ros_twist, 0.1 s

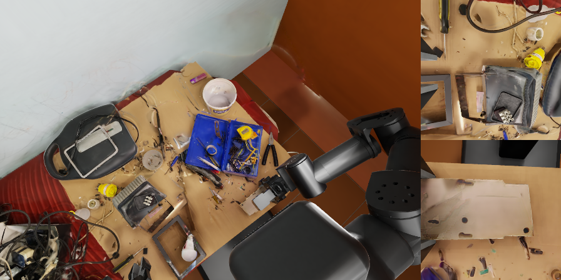R 152 -194 20, -1 14 -99, 100 7 0, 67. L 198 336 153, 58 -18 -80, 5 -96 26, 29. Camera 204 56 1033, 25 -17 -95, -55 -84 0

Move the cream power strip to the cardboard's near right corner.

right_twist: {linear: {x: -0.002, y: 0.004, z: 0.000}, angular: {x: 0.00, y: 0.00, z: 0.00}}
right_gripper: {position: 0.082}
left_twist: {linear: {x: 0.000, y: 0.000, z: 0.000}, angular: {x: 0.00, y: 0.00, z: 0.00}}
left_gripper: {position: 0.030}
